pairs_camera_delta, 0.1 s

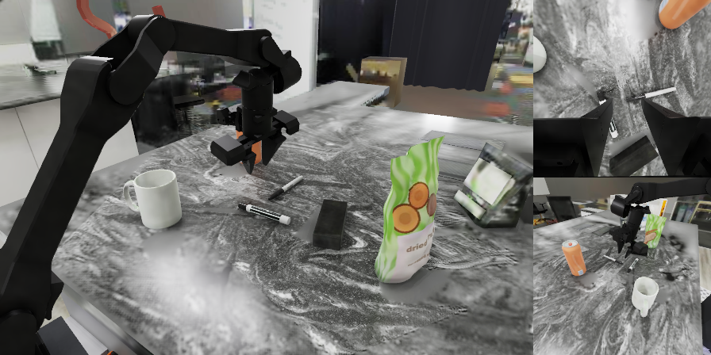R -19 -27 682, -2 75 66, 74 -43 52, 40. Camera 373, -3 -89 -45

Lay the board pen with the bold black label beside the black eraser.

position x=+15 y=+39 z=-35 rotation rx=-4.8 ry=-13.6 rz=-2.1 grip=+1
